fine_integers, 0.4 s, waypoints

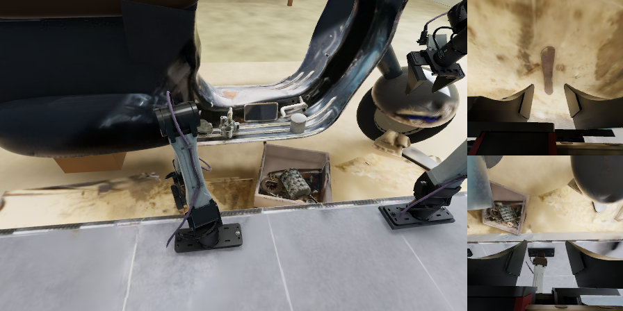R 275 -382 238, 45 0 -89, -1 -100 0, 87. L 214 409 -205, 31 11 -95, 29 -96 -1, 68. Camera -323 303 593, 71 -9 -70, -12 -99 0
27482,-38198,23755,30568,-237,7231,8700,21405,40898,-20484,-30071,-4492,-4981,6811

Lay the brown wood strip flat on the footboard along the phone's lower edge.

27474,-38191,23767,30569,-229,7235,8700,21965,41301,-24292,-29994,-4378,-5070,6802
